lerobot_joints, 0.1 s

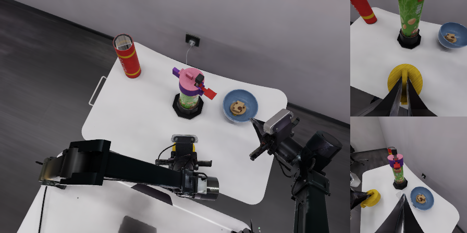R joints -9 76 42 -7 -60 -39, 338 -213 242, 51 79 -34, 84 -54 0, 0. L joints -75 126 88 -55 -48 -96, 217 -47 104, 67 20 -71, 31 -95 2, 10. Camera 75 -68 912, 28 10 -95, 34 -94 0
{"right_j1.pos": -8.6, "right_j2.pos": 76.0, "right_j3.pos": 42.3, "right_j4.pos": -6.7, "right_j5.pos": -60.4, "right_j6.pos": -38.9, "right_grip.pos": 0, "left_j1.pos": -75.1, "left_j2.pos": 125.7, "left_j3.pos": 87.9, "left_j4.pos": -54.5, "left_j5.pos": -48.1, "left_j6.pos": -95.5, "left_grip.pos": 11}

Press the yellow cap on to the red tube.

{"right_j1.pos": -8.6, "right_j2.pos": 76.0, "right_j3.pos": 42.3, "right_j4.pos": -6.7, "right_j5.pos": -60.4, "right_j6.pos": -38.9, "right_grip.pos": 0, "left_j1.pos": -68.9, "left_j2.pos": 115.8, "left_j3.pos": 81.5, "left_j4.pos": -52.6, "left_j5.pos": -48.8, "left_j6.pos": -86.9, "left_grip.pos": 0}
